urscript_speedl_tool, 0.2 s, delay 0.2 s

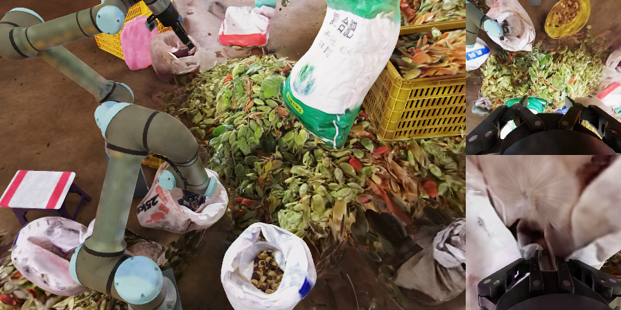R -161 1243 705, 15 93 -33, 90 1 43, 34. L -168 619 1113, 46 87 18, -36 -1 93, 88. Camera 1368, 1 76 65, 100 -1 0

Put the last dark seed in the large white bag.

speedl(in_tool([-0.001, 0.002, 0.009, 0.00, 0.00, 0.00]), a=5) # right
rq_move(157) # right
speedl(in_tool([0.000, 0.000, 0.000, 0.00, 0.00, 0.00]), a=5) # left
rq_move(0) # left
